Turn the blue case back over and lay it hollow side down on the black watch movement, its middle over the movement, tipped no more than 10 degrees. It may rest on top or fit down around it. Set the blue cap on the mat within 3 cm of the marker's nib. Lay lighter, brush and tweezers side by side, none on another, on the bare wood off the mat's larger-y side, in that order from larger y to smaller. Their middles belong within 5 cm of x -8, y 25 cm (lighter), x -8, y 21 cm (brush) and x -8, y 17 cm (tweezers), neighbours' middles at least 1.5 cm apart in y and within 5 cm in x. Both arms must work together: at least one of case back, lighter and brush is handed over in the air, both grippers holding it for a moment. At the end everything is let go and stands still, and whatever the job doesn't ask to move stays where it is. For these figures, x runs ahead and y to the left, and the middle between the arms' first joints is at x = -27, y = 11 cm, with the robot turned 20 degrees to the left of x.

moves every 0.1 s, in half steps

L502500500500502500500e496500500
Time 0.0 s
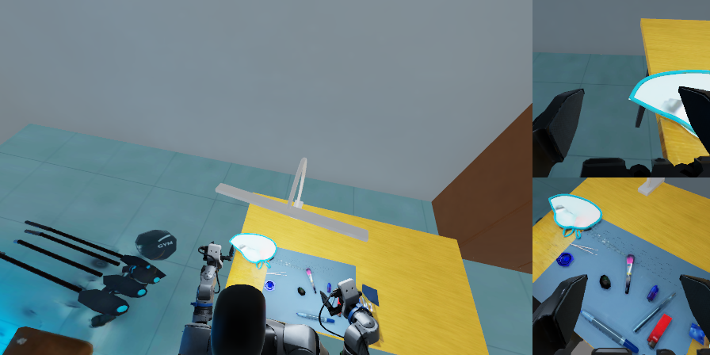C550 R557719309469559574594504535082e556713245 L456746360516533593599499483082e446736275

L508500501500512502500e486496503
L514500503500524504500e470492508
L518502501499536508500e455486513
L522502497499544508500e443480516
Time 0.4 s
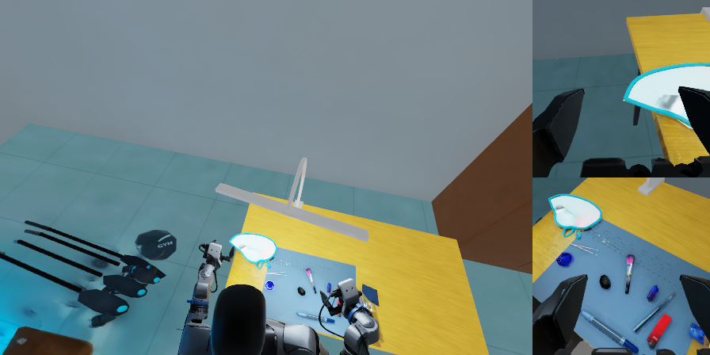C550 R557719309469559574594504535082e556713245 L458746360529534589595503468082e440734276

L515506491495550508500e433472519
L507506483491554509500e427462519
L494506474487554511500e427452521
L474502468483552511500e427442517
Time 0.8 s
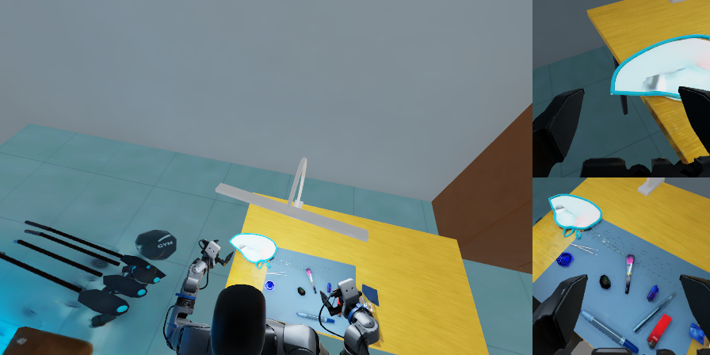C550 R557719309469559574594504535082e556713245 L458747357553543573579507439082e428727279

L457496463481548511500e429434515
L443486462479542509500e437428512
L431474463481534511500e442424508
L427464463481526509500e452424503
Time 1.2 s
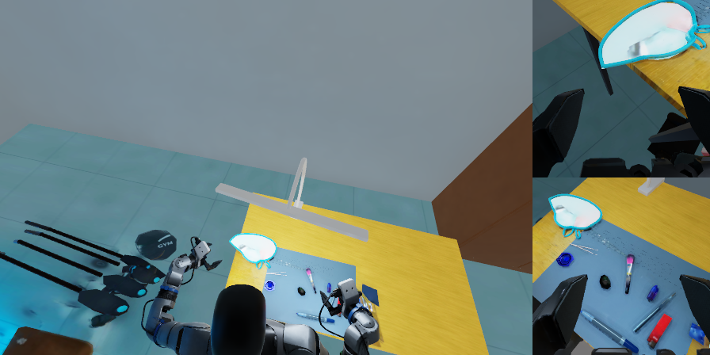C550 R557719309469559574594504535082e556713245 L448746349565556551559504419082e417715281

L423454465484520507500e460426499
L428448471486514505500e470432496
L438448478492510505500e478442496
L451454485496504504500e486454497
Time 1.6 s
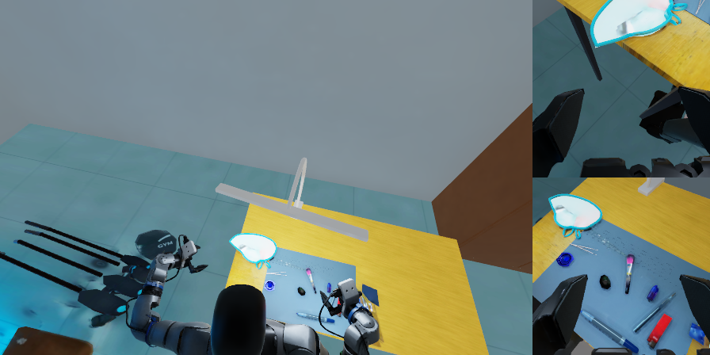C550 R557719309469559574594504535082e556713245 L438739343567564538550499413082e411704281

L466466494498502502500e492470497
L478474503e496484498
L484482507
L484484507504494500500
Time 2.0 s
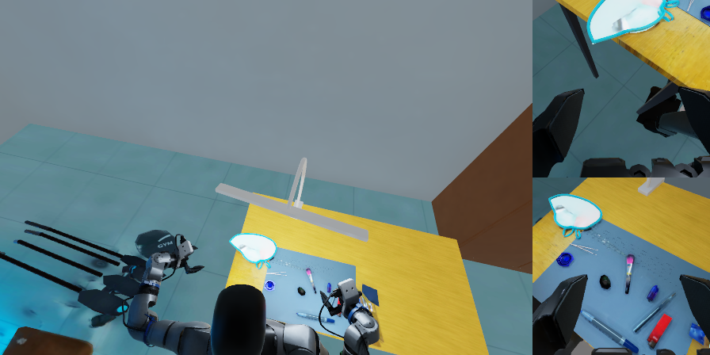C550 R557719309469559574594504535082e556713245 L436738341568565535547497412082e410701281

L485484509506494500500
L485484509506494500500
L487482511506494500500
L489486509504494500500
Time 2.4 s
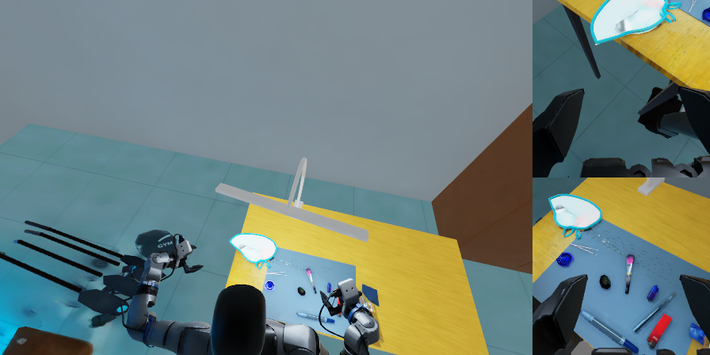C550 R557719309469559574594505535082e556713245 L435736342568564536549498413082e410701281

L492492507
L496496502
hold
hold
